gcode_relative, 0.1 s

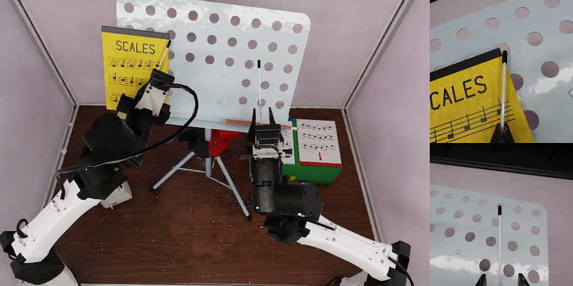R 277 -109 585, 90 5 44, -1 -99 13, 27. L 368 117 587, 96 -21 18, -11 -89 -43, 3. Camera -123 -12 1113, 53 0 -85, 1 -100 1

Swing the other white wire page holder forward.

T1 G91 G1 X0.0 Y0.0 Z0.0 A0.0 B0.0 C0.0 S28.4
T2 G91 G1 X-5.5 Y0.1 Z1.6 A-0.2 B-2.1 C0.0 S1.3
